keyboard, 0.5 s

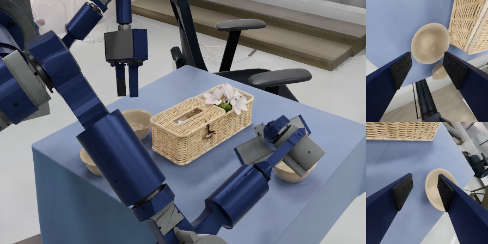R 204 626 866, 13 68 72, 89 -40 22, 43. L -158 595 1114, 3 91 -41, 64 -34 -69, 55. Camera 715, 0 53 85, 100 0 0

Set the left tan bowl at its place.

R> x1 L> a11 f12 w7 k3 e1 j1 x1
